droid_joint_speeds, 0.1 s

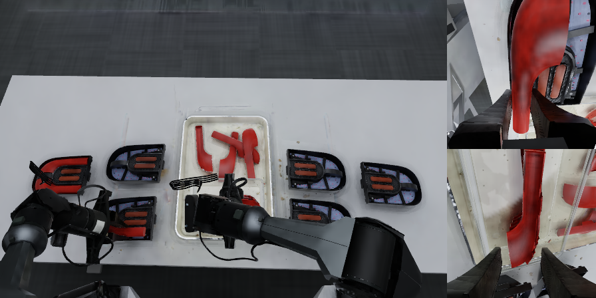R joints 65 106 -72 -23 66 -12, 206 -21 97, 30 -22 -93, 95 1 31, 43. L joints 22 71 -29 -28 63 -57, 153 255 92, 0 -40 -92, 100 -3 1, 20. Camera 1 -2 856, 43 1 -90, 0 -100 -2

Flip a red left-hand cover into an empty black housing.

[-0.21, 0.15, 0.05, 0.15, -0.23, -0.23, 0.44, -0.20, 0.07, -0.05, 0.06, -0.07, -0.23, 1.00]
